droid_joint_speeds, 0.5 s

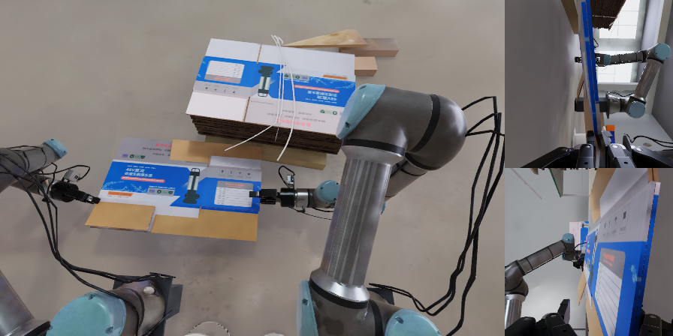R joints 78 -22 120 -103 -13 95, 371 17 94, -1 100 -2, 0 -2 -100, 66. L joints 134 -12 62 -50 -123 -91, 326 609 115, -22 -98 -1, 1 -1 100, 11. Camera 124 -19 999, 38 4 -93, 5 -100 -2

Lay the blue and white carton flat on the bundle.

[0.00, 0.00, 0.00, 0.00, 0.00, 0.00, 0.24, 0.00, 0.03, -0.02, -0.01, 0.00, 0.00, 1.00]
